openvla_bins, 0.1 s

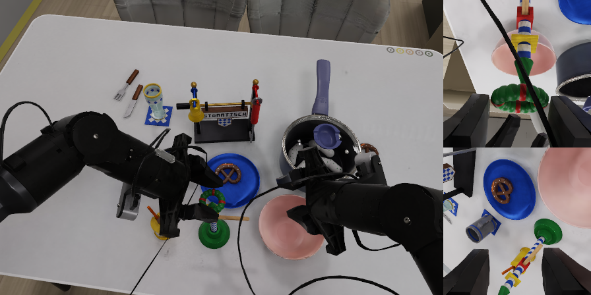R 112 79 527, -41 6 91, 29 95 7, 37. L -16 81 519, 65 41 64, 6 -87 49, 42. Camera 698, 0 -50 -87

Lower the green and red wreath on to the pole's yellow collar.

128 128 128 128 128 128 117 128 129 131 128 128 128 0
